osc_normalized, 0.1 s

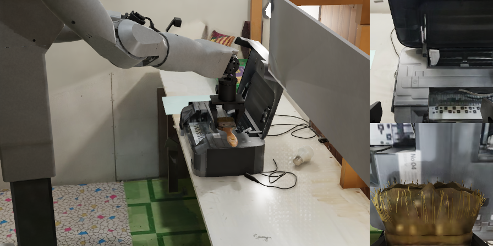R 630 -30 164, -1 1 -100, 99 -13 -1, 64. L 558 262 315, 81 -9 -58, -12 -99 0, 88. Base. Camera 63 -1768 930, 22 90 -39, 97 -24 0

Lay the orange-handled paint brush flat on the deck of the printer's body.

[0.028, 0.030, -0.026, -0.017, 0.000, -0.018, 0.01, -0.006, -0.017, -0.010, -0.004, 0.004, -0.008, -1.00, 0.000, 0.000, 0.000]
